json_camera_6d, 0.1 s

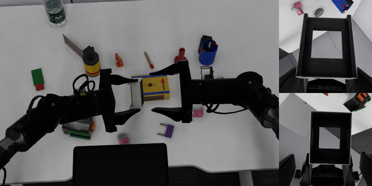R 43 -4 1000, -89 -1 46, 9 98 19, 82. L -16 6 996, 79 -15 60, -8 -99 -14, 65. Camera 1144, 0 -45 -89
{"right": {"position": [0.043, -0.004, 1.000], "rotation": [0.447, -0.205, 0.871, 0.088, 0.979, 0.185], "gripper": 0.082}, "left": {"position": [-0.016, 0.006, 0.996], "rotation": [-0.610, -0.062, 0.790, -0.082, -0.986, -0.142], "gripper": 0.065}}

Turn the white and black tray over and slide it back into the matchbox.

{"right": {"position": [0.043, -0.004, 1.000], "rotation": [0.446, -0.204, 0.871, 0.088, 0.979, 0.184], "gripper": 0.081}, "left": {"position": [-0.014, 0.002, 0.987], "rotation": [-0.602, -0.075, 0.795, -0.089, -0.983, -0.160], "gripper": 0.054}}
